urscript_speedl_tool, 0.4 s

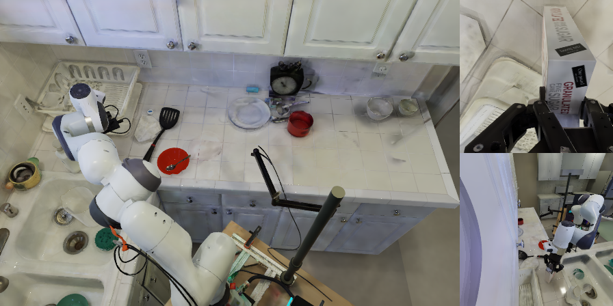R -578 1133 890, -19 94 27, -85 -2 -53, 36. Camera 1307, 0 83 55, 100 0 0

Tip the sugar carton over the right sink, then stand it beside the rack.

speedl(in_tool([0.018, 0.001, 0.052, 0.01, 0.00, -0.01]), a=5)
rq_move(255)
